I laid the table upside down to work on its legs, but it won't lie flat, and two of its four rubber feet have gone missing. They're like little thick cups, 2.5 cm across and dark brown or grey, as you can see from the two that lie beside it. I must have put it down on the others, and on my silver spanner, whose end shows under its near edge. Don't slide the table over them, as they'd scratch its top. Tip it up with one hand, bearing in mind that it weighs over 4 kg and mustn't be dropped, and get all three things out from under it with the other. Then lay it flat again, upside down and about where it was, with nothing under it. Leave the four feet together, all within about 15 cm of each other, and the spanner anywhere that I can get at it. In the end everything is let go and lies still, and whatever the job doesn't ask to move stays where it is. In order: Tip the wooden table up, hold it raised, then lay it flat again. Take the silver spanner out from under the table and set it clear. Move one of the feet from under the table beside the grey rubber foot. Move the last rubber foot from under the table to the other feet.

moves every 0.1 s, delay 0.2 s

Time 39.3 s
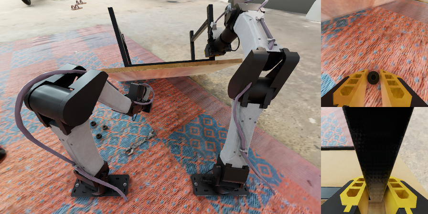C548 R564576406490581557599501517021 L482629372523566571595500469023

L497500490
L497502490
L497501491
L497501491
L498500494
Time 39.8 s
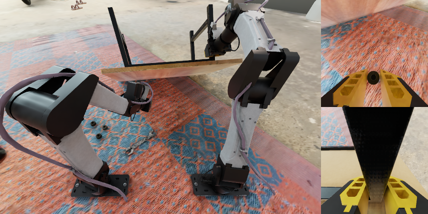C548 R564576406490581557599501517021 L481627371524565572595500469023

L500499497
L500499499
hold
hold
hold
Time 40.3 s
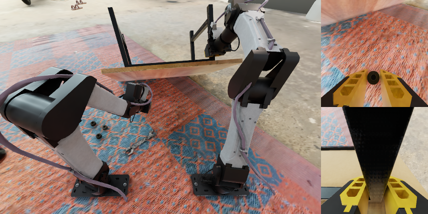C548 R564576406490581557599501517021 L481627369524566572595500468023

L492500495500497500490
L485500491500494500490
L473500486499489500490
L466499483499486499490
L461500483499483499490
L459500483500482500490
L458501482499481500490
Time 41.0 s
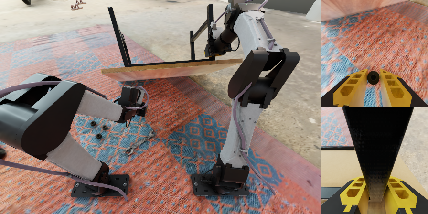C548 R564576406490581557599501517021 L472627362516567573598499479023

L456501480499481500490
L456500481500480500490
L456500480500480500490
L457501480499481500490
L457501480499481500490
